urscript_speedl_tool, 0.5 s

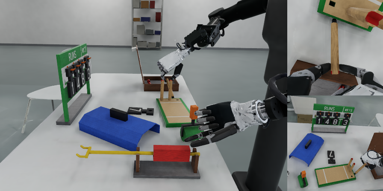R 118 294 962, -12 99 11, -90 -6 -43, 12, tips -1 110 196, -2 156 203, -11 117 143, -31 122 144, -48 130 145. L 121 287 444, -82 52 -23, 1 42 91, 68, tips 26 86 198, 27 178 208, 31 119 145, 49 121 142, 66 128 140. Camera 370, 1 36 93, 100 -1 0

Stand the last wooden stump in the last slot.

speedl(in_tool([0.044, -0.008, -0.035, -0.15, 0.53, 0.33]), a=5) # right
rq_move(250) # right
set_thumb([0.000, 0.000, 0.000]) # right
set_index([0.000, 0.000, 0.000]) # right
set_middle([0.000, 0.000, 0.000]) # right
set_ring([0.000, 0.000, 0.000]) # right
set_little([0.000, 0.000, 0.000]) # right
speedl(in_tool([0.000, 0.000, 0.000, 0.00, 0.00, 0.00]), a=5) # left
rq_move(63) # left
set_thumb([0.000, 0.000, 0.000]) # left
set_index([0.000, 0.000, 0.000]) # left
set_middle([0.000, 0.000, 0.000]) # left
set_ring([0.000, 0.000, 0.000]) # left
set_little([0.000, 0.000, 0.000]) # left
